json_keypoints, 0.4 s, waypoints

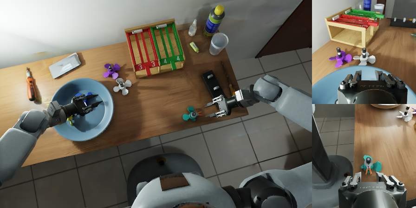R 317 -234 78, 0 64 -77, 100 -1 -1, 39. L 472 243 90, 35 -74 -57, -91 -42 0, 35. Camera 160 34 1109, 22 -4 -97, -19 -98 0
{"right": {"points": [317.4, -310.7, 170.1, 287.8, -233.9, 78.1, 346.3, -234.2, 77.6]}, "left": {"points": [429.8, 332.2, 158.7, 446.7, 231.6, 89.8, 496.8, 255.1, 89.9]}}

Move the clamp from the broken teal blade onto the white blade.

{"right": {"points": [317.0, -293.8, 139.5, 288.9, -217.6, 46.5, 347.0, -218.0, 46.8]}, "left": {"points": [429.6, 332.2, 158.6, 446.5, 231.5, 89.7, 496.9, 255.3, 89.8]}}
